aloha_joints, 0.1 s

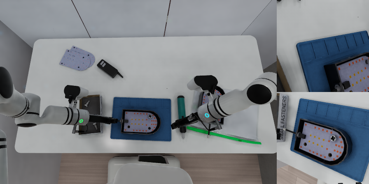R joints 48 62 -145 -97 113 56 18, 231 -123 163, -18 46 -87, 24 -83 -50, 22. L joints -86 -78 57 -95 96 48 -69, 256 134 101, 5 -57 -82, -25 -80 55, 23. Camera 157 -2 852, 28 4 -96, 2 -100 -3
[-1.507, -1.361, 0.989, -1.652, 1.681, 0.839, -1.206, 0.38, 0.840, 1.085, -2.528, -1.694, 1.974, 0.977, 0.313, 0.35]

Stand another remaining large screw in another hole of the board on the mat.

[-1.564, -1.382, 1.084, -1.555, 1.827, 0.894, -1.539, 0.37, 0.840, 1.085, -2.528, -1.694, 1.974, 0.977, 0.313, 0.36]
